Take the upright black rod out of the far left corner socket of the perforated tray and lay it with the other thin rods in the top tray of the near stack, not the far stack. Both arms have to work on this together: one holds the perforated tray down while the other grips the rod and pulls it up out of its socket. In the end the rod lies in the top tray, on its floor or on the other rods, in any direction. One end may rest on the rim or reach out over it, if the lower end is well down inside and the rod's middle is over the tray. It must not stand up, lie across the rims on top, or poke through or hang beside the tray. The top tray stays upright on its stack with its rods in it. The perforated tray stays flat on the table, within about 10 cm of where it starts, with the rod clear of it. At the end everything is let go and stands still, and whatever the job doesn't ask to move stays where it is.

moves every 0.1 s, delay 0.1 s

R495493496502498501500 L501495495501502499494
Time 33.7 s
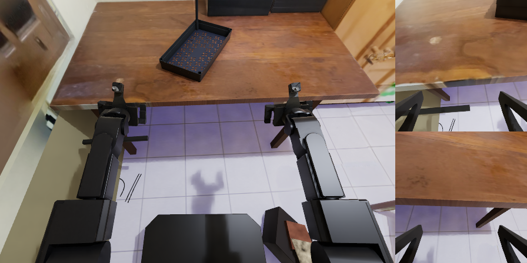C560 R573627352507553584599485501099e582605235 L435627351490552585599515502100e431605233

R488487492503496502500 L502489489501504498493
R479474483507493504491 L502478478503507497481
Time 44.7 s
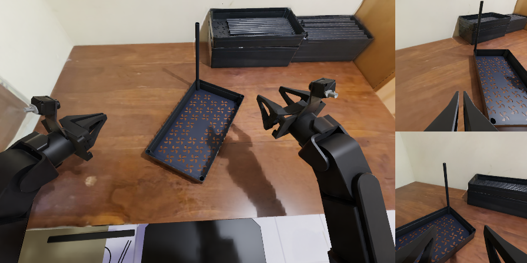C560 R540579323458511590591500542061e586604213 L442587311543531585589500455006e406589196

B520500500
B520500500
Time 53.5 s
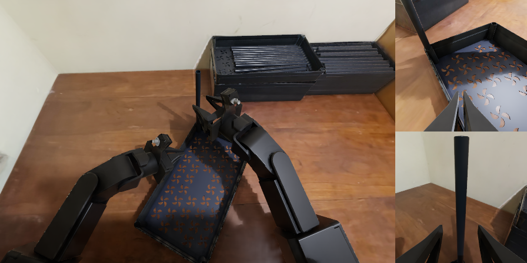C560 R499593328434510574575500567045e570608228 L488621302572549549555502416006e413598213

R497502503 L499514490
R497502504 L498516489
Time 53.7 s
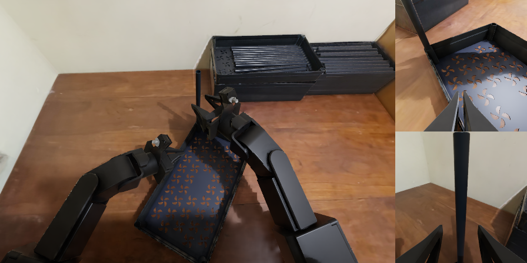C560 R498594329434510574575500567045e569609229 L488621302573548549555503416006e413598213

R496501505 L498519488496501501500
R496500505 L497522487496501501500
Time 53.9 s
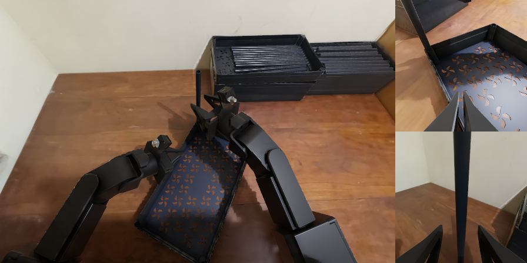C560 R498594329434510574575500567045e569609230 L488621302573547550555503416006e413598212

R497501503e504499507 L496522487495500502500
R498501501e505499505 L496522487494499503500
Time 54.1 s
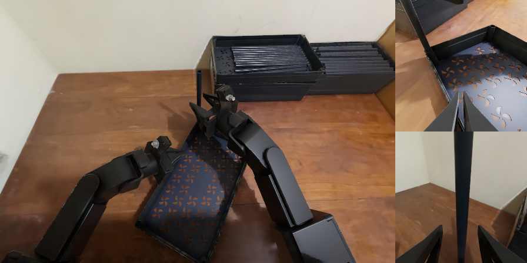C560 R497594330434510575575500566045e568609231 L488621302574545550554504416006e413598212

R500502499 L496521486494500503500
R503502500 L496522486494500503500
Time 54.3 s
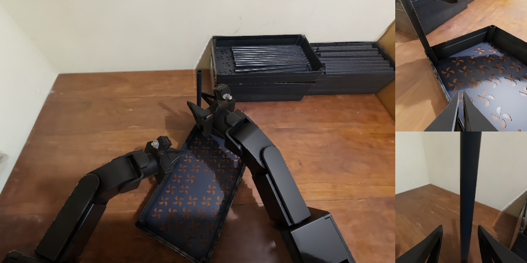C560 R496593331434509574575500566045e568608232 L488621302574545550554504416006e413598212

R504503500 L496522487494500503500
R504502500 L496522486494500503500
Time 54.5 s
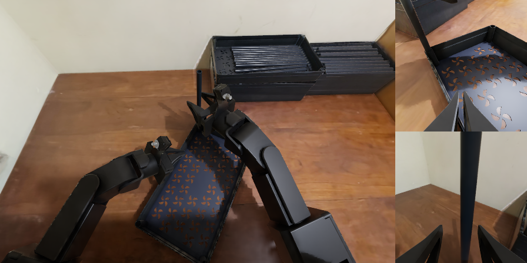C560 R495593331434509574575500567045e568608232 L488621302574545550554504416006e413598212

R503502500 L496522487494500503500
R503502500 L496521487494500503500
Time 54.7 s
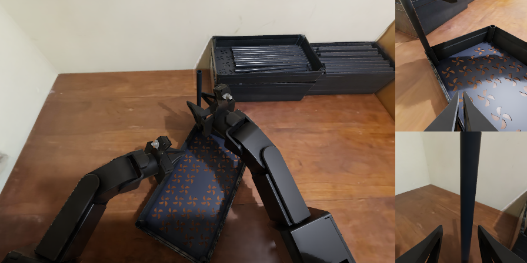C560 R495593331434509574575500567045e568608232 L488621302574545550554504416006e413598212

R503502500 L496521487494500503500
R502502500 L496521487494500503500
L496521487494500503500
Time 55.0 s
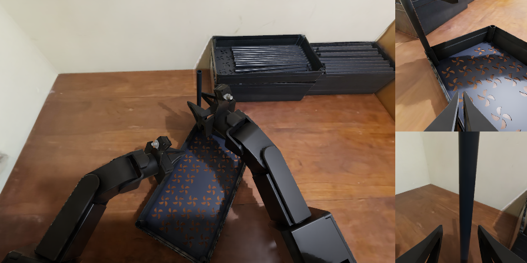C560 R496593331434509574575500567045e569608232 L488621302574545550554504416006e413598212

L496521487494500503500
L496521487494500503500
R502501501 L496521487494500503500
R504501503 L496521487494500503500
R503501502500500500460 L496521487494500503500
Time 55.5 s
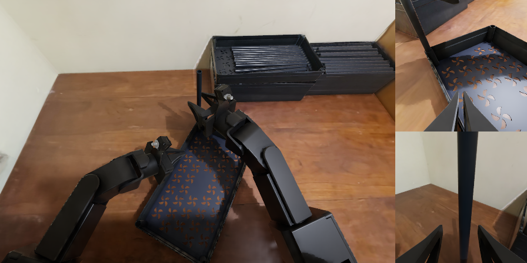C560 R496594331434510574574500567045e569608232 L488621302574545550554504416006e413598212

R502499503500501500460 L496521487494500503500
R501498502500501500470 L496521487493500503500
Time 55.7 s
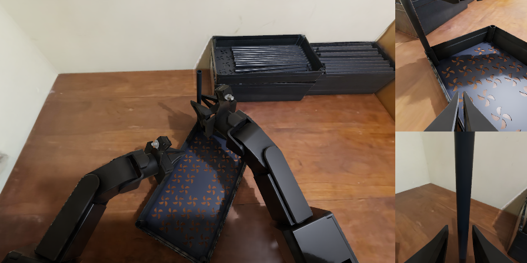C560 R497594331434510574575501567021e569608232 L488621302574545550554504416006e413598212

R500497502501500501490 L496521487494500503500
R498497500501499501491 L496521487494500503500
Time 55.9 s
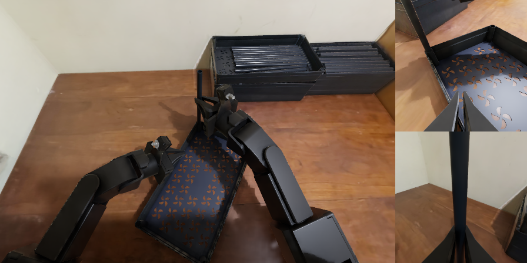C560 R497594331434510575575501566010e569608232 L488621302574545550554504416006e413598212

R498498500500499500491 L496521487494500503500
R499491501501500498491 L496521487494500503500
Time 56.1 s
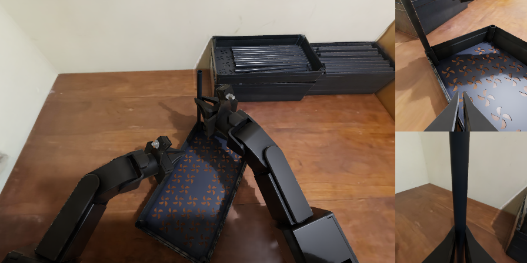C560 R497594331434510575575501566010e569608232 L488621302574545550554504416006e413598212

R499483501 L496521487494500503500
R499475500503500501491 L496521487494500503500
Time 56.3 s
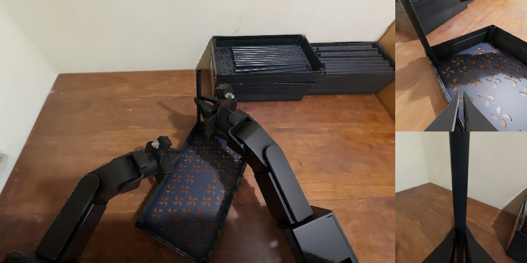C560 R497594331434512574574500567010e569608233 L488621302574545550554504416006e413598212

R499467499506500505491 L495521487494499503500
R499458499507500506491 L495521488494499503500
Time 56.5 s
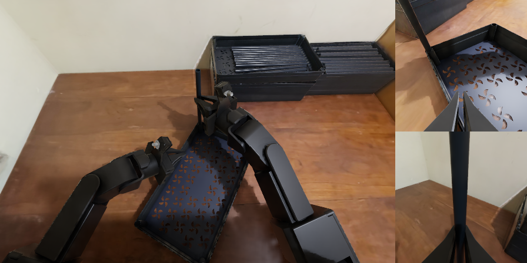C560 R497594331434514574575500567010e569608233 L489621301574545550554504416006e413598212

R500449499510500504491 L495522487494499503500
R499444499514500503491 L494522488494500503500
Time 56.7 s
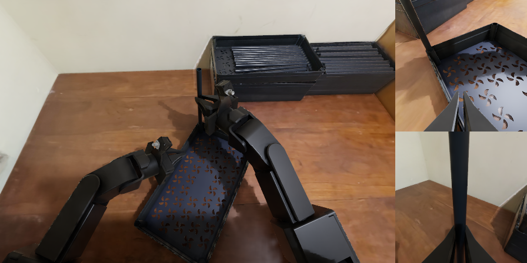C560 R498591331434513574575500566010e569608234 L489621301574545550554504416006e413598212

R499455500509500501491e503498516 L494522488494500503500
R501476501504501501491e503499511 L494522488494500503500
